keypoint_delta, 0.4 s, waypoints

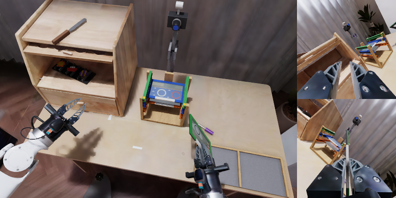R 193 675 243, -8 5 100, 80 -59 9, 6. L -252 608 385, 61 0 79, 65 57 -50, 19. Camera 861, 0 83 56, 100 0 0

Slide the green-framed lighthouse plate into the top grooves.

R421494542477511493446503494 L500500500503503498497498502
